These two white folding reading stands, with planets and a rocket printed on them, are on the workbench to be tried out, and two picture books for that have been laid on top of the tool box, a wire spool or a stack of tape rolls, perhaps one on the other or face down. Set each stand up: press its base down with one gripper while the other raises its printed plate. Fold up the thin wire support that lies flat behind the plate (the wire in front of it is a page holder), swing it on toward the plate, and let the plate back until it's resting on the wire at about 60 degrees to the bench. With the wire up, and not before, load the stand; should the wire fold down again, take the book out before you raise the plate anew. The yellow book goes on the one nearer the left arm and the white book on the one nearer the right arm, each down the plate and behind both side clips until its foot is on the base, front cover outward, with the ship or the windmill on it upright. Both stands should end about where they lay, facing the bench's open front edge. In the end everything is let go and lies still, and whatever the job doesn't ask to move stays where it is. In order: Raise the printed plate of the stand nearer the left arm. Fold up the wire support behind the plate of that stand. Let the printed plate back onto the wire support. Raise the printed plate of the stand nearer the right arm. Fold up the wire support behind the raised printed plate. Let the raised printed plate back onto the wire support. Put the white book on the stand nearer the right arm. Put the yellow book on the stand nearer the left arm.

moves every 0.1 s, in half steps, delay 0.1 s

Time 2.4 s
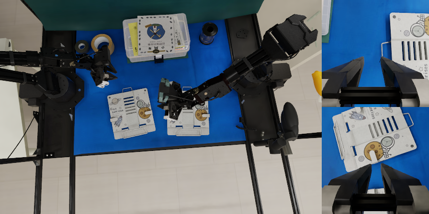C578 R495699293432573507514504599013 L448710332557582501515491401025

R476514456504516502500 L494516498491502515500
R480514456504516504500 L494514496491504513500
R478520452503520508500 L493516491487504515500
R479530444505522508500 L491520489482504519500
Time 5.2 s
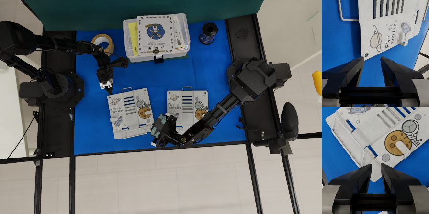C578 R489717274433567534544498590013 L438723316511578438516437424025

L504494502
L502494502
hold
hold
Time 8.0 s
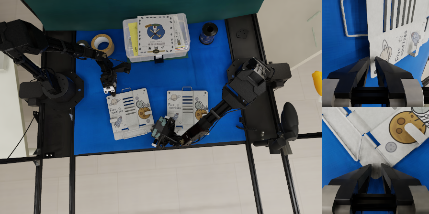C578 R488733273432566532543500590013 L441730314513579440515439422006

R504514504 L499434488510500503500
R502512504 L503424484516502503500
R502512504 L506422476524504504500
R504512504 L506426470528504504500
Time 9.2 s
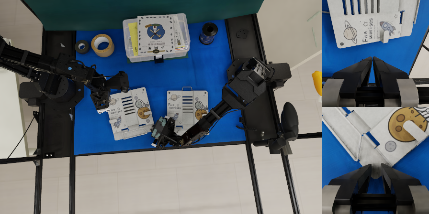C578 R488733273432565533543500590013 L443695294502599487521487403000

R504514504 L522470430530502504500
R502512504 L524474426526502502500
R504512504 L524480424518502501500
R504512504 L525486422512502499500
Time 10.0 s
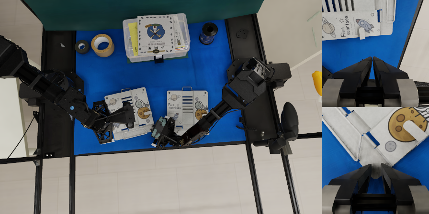C578 R488733273432565533543500590013 L448689272498600504519504402001

R504514502 L507500491502498498521
R502512504 L506500495502498496512
R504512504 L503486506498500496506
R504512502 L503470514492500495500
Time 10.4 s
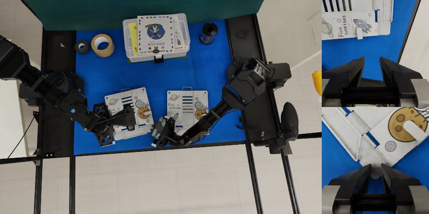C578 R488733273432565533543500590013 L449689270498600504519505402023

R504514502 L503470540490498495500
R504514502 L507476561492496495500
R506514504 L508500577496496496500
R504514502 L508518579
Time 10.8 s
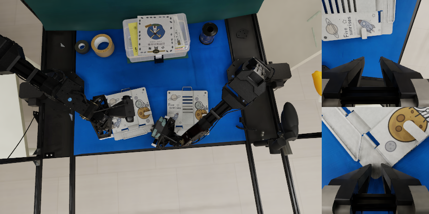C578 R488733273432565533543500590013 L449685279499600499519499402023

R504514502 L509526581498498498500
R504514504 L508518555
R504512504 L506526555498496498500
R504512504 L507534559
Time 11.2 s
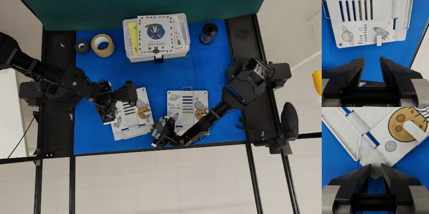C578 R488733273432565533543500590013 L451688289500600498519498402023

R504514502 L510540573498498498500
R504514504 L507532557
R504514504 L506536553
R504512504 L504548554498500500500
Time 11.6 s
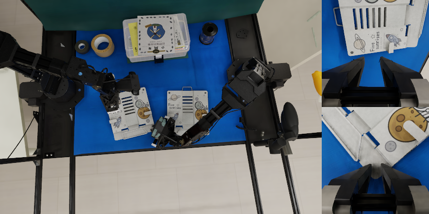C578 R488733273432565533543500590013 L452694299500600496519496402023

R504514504 L505556565
R504514502 L506544553
R504514504 L504552547
R502512504 L502562546500498502500
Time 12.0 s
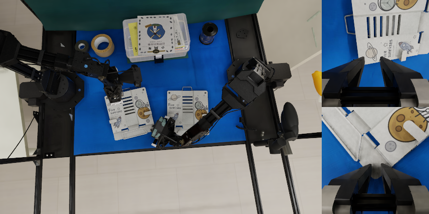C578 R488733273432565533543500590013 L453701309502600495519495402023

R504514502 L505570557
R504512504 L500554544
R504512504 L501550536500498502500
R504512502 L499552532
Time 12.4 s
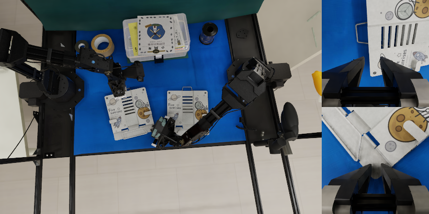C578 R488733273432565533543500590013 L455710317502600494519494402023

R504514504 L500552530
R504512504 L498546528500498502500
R502512504 L496538522
R504514504 L499532518
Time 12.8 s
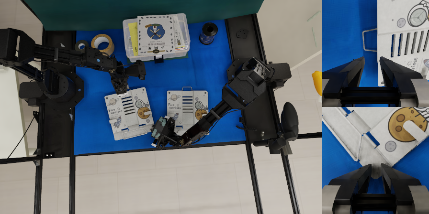C578 R488733273432565533543500590013 L455717322502600494519493402023

R504512504 L497528516
R504514502 L497524512
R504512504 L495524512
R504514504 L493526509
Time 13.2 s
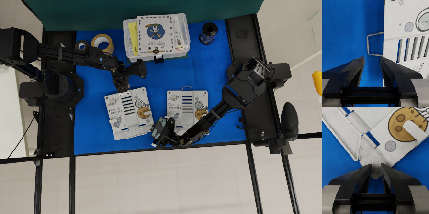C578 R488733273432565533543500590013 L456720324502600494519493402023

R504512504 L495524512500498502500
R504512504 L495520510
R504514504 L494516505
R504514504 L494512501
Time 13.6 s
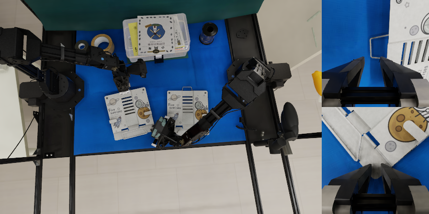C578 R488733273432565533543500590013 L456722325502600493519493402023

R504514504 L494510501
R504512502 L494510501
R504514504 L494508501
R504514504 L496506502
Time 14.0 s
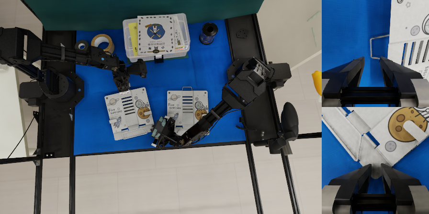C578 R488733273432565533543500590013 L456722325501600493519493402023

R504514502 L498504500
R504514502 L498504502
R504514504
R502512504
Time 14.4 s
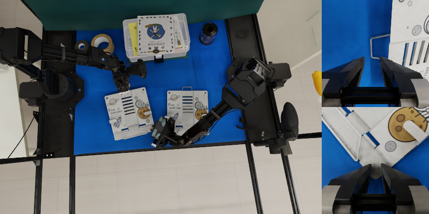C578 R488733273432565533543500590013 L455723325501600493519493402023

R504512502
R504512502
R504512502
R504514502 L492500495494500498500
R504514504 L485500491488500497500
R504514504 L471496484476498494500
R504512504 L462492477467498489500
R504514504 L460492473461496489500
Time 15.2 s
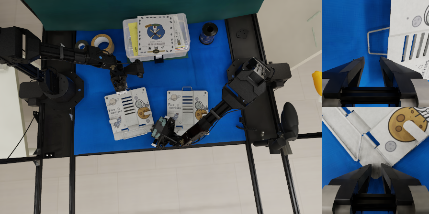C578 R488733273432565533543500590013 L451724323502599484519484403023

R504514504 L462494471457496488500
R504514504 L468496469455496488500
R504514504 L470498471453494488500
R504512504 L478498474453494488500
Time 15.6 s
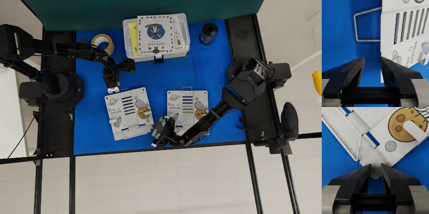C578 R488733273432565533543500590013 L444724318509589456517455412023

R502512504 L482500476453494490500
R504512504 L488502477458496493500
R504514504 L492504479462498495500
R504512502 L498508478474498496500
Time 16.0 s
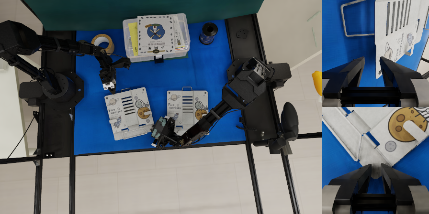C578 R488733273432565533543500590013 L442725316515577438515436424023

R504514502 L500510478482498499500
R504514504 L500508480490500499500
R504514504 L499506486
R504512504 L497502488496502500494
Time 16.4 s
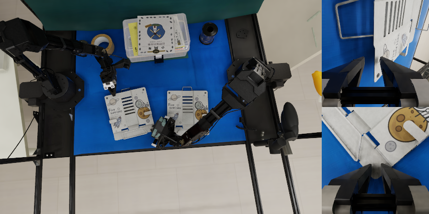C578 R488733273432565533543500590013 L442727314517571432516430431023

R504512504 L497498490498502500494
R504514504 L499494490498504498488
R504514504 L499490490498504500491
R504512504 L499476488498502500486
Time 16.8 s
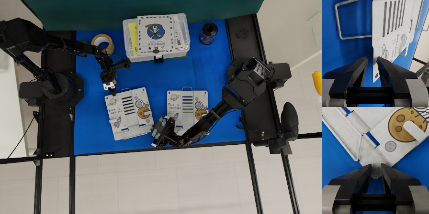C578 R488733273432565533543500590013 L442727314517571432516430431012

R504514504 L501464486500502498490
R504512502 L504444480506502499500
R504514502 L506428474512502501500
R504512504 L511420469522504502500
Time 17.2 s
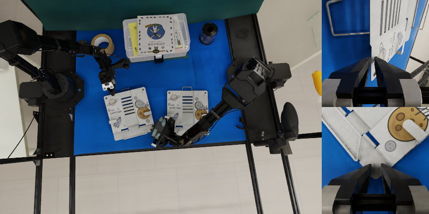C578 R488733273432565533543500590013 L442719311515574435519433428004

R504514504 L515418467530506502496
R504514504 L517422461536506503496
R504514504 L522426458542506503497
R504514504 L522432454544506504497
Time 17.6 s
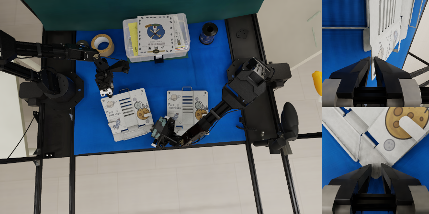C578 R488733273432565533543500590013 L443708305510587452523451416004

R504514504 L524434450544506502497
R504514504 L525440444544506504497
R503514506 L525442440544506504497
R503514506 L528448434542506503497
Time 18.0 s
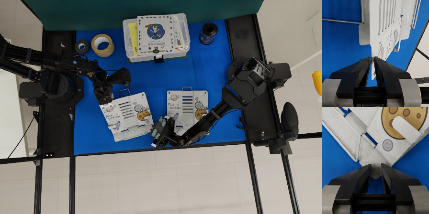C578 R488733273432565533543500590013 L445699296503597478525478406004

R504512504 L530452430540506503497
R504512504 L530458424534506503497
R504512504 L531464418530506502497
R506514504 L531472412518506499497
